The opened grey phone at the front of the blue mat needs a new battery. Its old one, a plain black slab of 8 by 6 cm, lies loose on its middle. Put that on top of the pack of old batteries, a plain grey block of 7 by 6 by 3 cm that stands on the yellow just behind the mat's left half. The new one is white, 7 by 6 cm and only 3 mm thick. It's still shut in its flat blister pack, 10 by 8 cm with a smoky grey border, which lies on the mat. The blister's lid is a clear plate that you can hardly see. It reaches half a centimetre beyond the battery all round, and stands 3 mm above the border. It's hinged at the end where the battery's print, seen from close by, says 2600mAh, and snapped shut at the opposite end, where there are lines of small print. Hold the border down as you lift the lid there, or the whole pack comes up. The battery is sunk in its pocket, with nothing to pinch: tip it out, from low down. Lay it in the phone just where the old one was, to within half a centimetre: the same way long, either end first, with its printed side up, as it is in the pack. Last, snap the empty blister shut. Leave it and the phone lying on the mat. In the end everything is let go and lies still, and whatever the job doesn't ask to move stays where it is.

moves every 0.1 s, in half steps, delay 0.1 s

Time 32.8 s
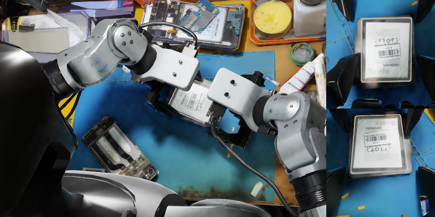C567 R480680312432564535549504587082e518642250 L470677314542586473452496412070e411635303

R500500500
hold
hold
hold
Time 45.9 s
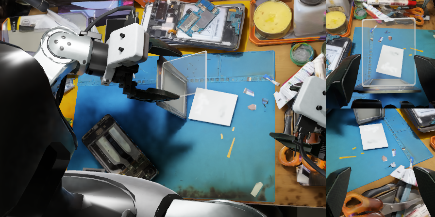C567 R505664302426555540548501588070e529625240 L470655316583556491491497400064e403644291

R488504503497496492500 L477504497500490498490
R488506503497496490500 L475508497498490498490
R485506506497496488500 L469510498498490500490
R487506506497496490500 L473508497498492500490
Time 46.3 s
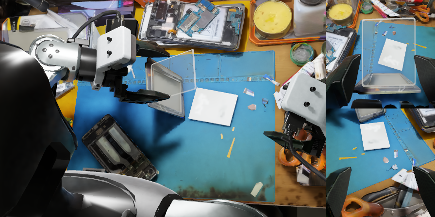C567 R503665303428559537546501589069e530625241 L465656316583555498499497400064e400645287

R486504504497496490500 L475510495
R486506504497496490500 L475512495
R486506504495496491500 L471516494
R486506504495496491500 L471516494
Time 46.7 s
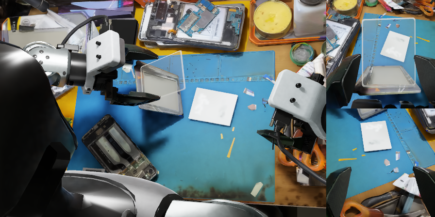C567 R500665304430563535545500589069e530624242 L460658317583556501503498400064e397645283

R486506504497496490500 L475518493
R486506504497496490500 L479522493
R486506504497496488500 L479526493
R488506503497496488500 L479528495
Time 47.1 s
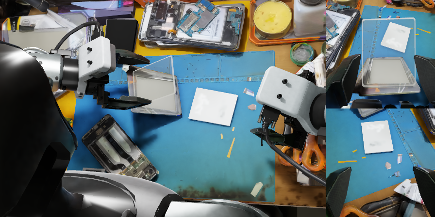C567 R498666305433567532543500590069e531624244 L456661317583555501502497400064e394645280

R492504503497498492500 L485518494
R492504503497498492500 L487520494
R489504505497498490500 L487526494
R487506506497496488500 L485534494
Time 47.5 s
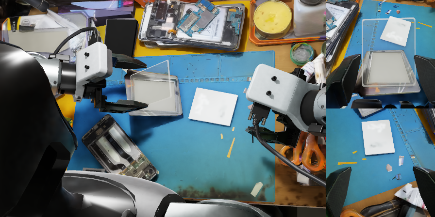C567 R496667306435570530542501591069e531624247 L454665317584555500502497400064e393646277

R488506503497496490500 L487530494
R486508504497496488500 L491530491
R483508506496496484500 L495532491
R484508504496496486500 L497528490
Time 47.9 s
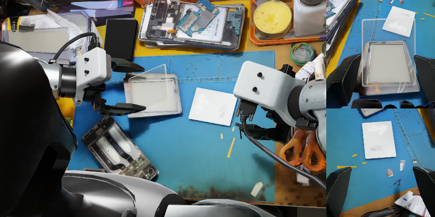C567 R493668307438574527540500592069e532624250 L452670317583555501503498400064e393646275

R484510504494496485500 L497526490
R483512506494494483500 L498526488
R477514509494494483500 L498518488
R476520505492494483500 L501510490
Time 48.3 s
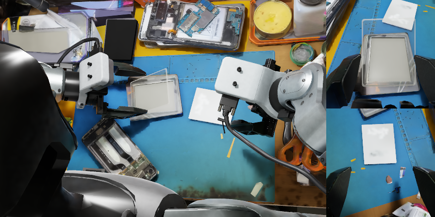C567 R489669309443579523537500593069e532625256 L451674317583555500502498400064e393647274

R478524505492496483500 L501506490498500498514
R480526505494496481500 L501504490498500498514
R488522502496496484500 L499492490499498496510
R494516501497498490500 L497478490499496494500
